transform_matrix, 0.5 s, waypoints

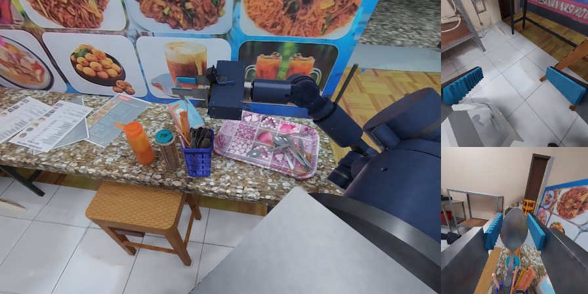R 536 -282 384, 75 66 1, 65 -75 13, 35. L 579 421 -158, 75 1 -66, -1 -100 -3, 91. Base. Head -42 50. Camera 133 -55 682, 48 -43 -76, -67 -74 -1
right matrix: -0.091 0.654 0.751 0.536 0.091 -0.746 0.660 -0.282 0.992 0.129 0.008 0.384; gripper: 0.035
left matrix: 0.663 -0.014 0.749 0.579 -0.029 -1.000 0.007 0.421 0.748 -0.026 -0.663 -0.158; gripper: 0.091
base: 0.000 0.000 0.000
head: -0.734 0.872

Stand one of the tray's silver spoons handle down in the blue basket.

right matrix: -0.111 0.652 0.750 0.537 0.064 -0.749 0.660 -0.285 0.992 0.121 0.041 0.361; gripper: 0.000
left matrix: 0.663 -0.014 0.749 0.580 -0.029 -1.000 0.007 0.421 0.748 -0.027 -0.663 -0.158
head: -0.731 0.871
